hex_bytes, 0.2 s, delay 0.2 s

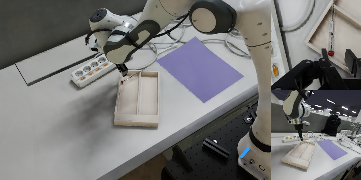R -61 1037 964, 21 97 11, 48 -1 -88, 33. Camera 1115, 0 77 64, 100 0 0

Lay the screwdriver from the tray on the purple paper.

8258018638008008009E0
